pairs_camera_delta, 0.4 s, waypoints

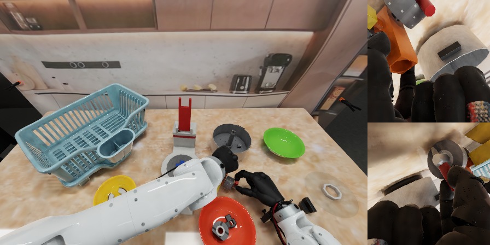R 186 222 565, -90 11 43, -20 76 -62, 9, tips 3 -142 180, -3 -157 180, -10 -141 106, 3 -138 95, 18 -131 88. L 150 187 568, 21 76 61, 54 -61 58, 25, tips -4 135 182, -2 172 178, -14 141 92, 4 140 85, 17 139 82. Camera 615, 0 -70 -71

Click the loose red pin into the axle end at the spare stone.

R: position x=+0 y=+0 z=+0 rotation rx=+0.1 ry=-0.1 rz=+0.0 grip=+25 thumb thumb_x=-8 thumb_y=+8 thumb_z=+5 index index_x=-4 index_y=-9 index_z=+5 little little_x=+0 little_y=+0 little_z=+0 | L: position x=-1 y=+2 z=+1 rotation rx=-0.3 ry=-0.2 rz=+0.3 grip=-19 thumb thumb_x=+0 thumb_y=+0 thumb_z=+0 index index_x=+0 index_y=+0 index_z=+0 middle middle_x=+0 middle_y=+0 middle_z=+0
